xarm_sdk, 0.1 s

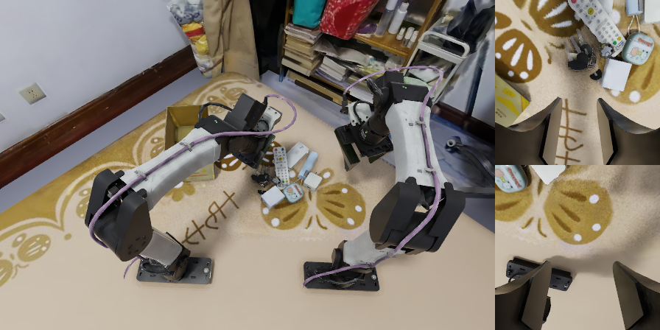R 257 -263 216, 22 8 -97, 38 -93 0, 70. L 281 23 186, 50 -37 -78, -61 -79 -1, 40. Camera -188 31 846, 55 1 -83, 4 -100 1
right.set_servo_cartesian([256.9, -262.8, 215.5, 179.8, -13.4, 22.1])
right.set_gripper_position(679)
left.set_servo_cartesian([280.7, 23.2, 186.1, -179.3, -38.4, -38.0])
left.set_gripper_position(386)

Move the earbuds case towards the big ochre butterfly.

right.set_servo_cartesian([256.9, -262.9, 215.5, 179.7, -13.4, 22.0])
right.set_gripper_position(675)
left.set_servo_cartesian([266.9, -10.6, 135.9, -179.8, -38.0, -43.3])
left.set_gripper_position(701)
